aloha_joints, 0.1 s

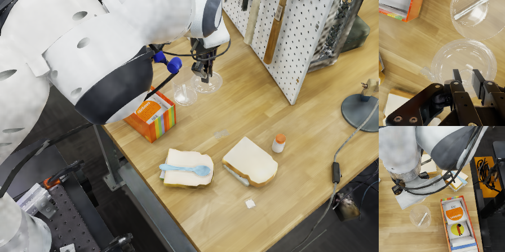R joints -32 43 49 -106 -47 128 100, 628 116 158, 3 -7 -100, 87 50 0, 20. Camera 147 -454 944, 35 47 -81, 81 -59 0
[-0.552, 0.749, 0.849, -1.849, -0.821, 2.240, 1.740, 0.23]

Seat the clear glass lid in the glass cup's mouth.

[-0.444, 0.727, 0.803, -1.849, -0.908, 2.237, 1.878, 0.00]
